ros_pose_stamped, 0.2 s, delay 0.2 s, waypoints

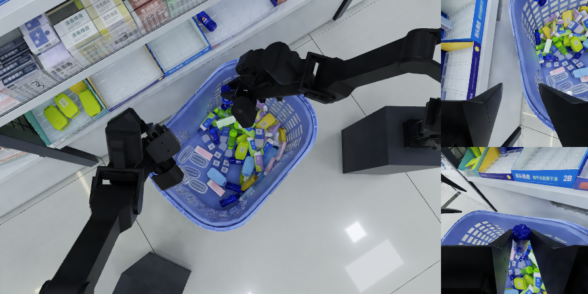R 320 -56 310, 49 65 -59, 58 -74 -34, 21. L 314 136 318, 44 -43 -79, -89 -9 -45, 50. Camera 121 85 1058, 13 -8 -99, -53 -85 0
right_pose: {position: {x: 0.3199, y: -0.0559, z: 0.3103}, orientation: {x: -0.864, y: -0.218, z: -0.353, w: 0.285}}
right_gripper: {position: 0.0209}
left_pose: {position: {x: 0.3139, y: 0.1360, z: 0.3176}, orientation: {x: -0.660, y: 0.676, z: -0.328, w: 0.007}}
left_gripper: {position: 0.0502}

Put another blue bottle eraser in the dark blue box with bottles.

right_pose: {position: {x: 0.3854, y: -0.1093, z: 0.3894}, orientation: {x: -0.783, y: -0.021, z: -0.511, w: 0.354}}
right_gripper: {position: 0.0157}
left_pose: {position: {x: 0.2940, y: 0.0886, z: 0.2762}, orientation: {x: -0.432, y: 0.859, z: -0.272, w: 0.031}}
left_gripper: {position: 0.0505}
